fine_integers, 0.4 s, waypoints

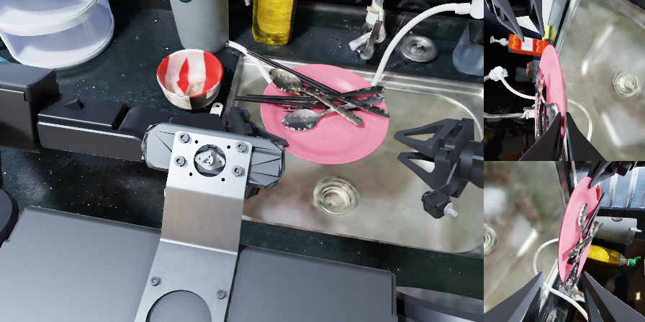R 359 -223 126, 41 79 -46, 22 40 89, 42. L 341 -33 104, 40 -85 -34, -35 20 -91, 5. Camera -49 -48 660, 53 11 -84, 20 -98 0
35931,-22302,12648,6024,24152,14751,4158,34115,-3288,10363,-8180,23418,-17252,482

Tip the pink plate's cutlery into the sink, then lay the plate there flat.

36523,-21387,11687,6004,24107,14771,4150,34090,-3350,10386,-8149,23448,-17256,0
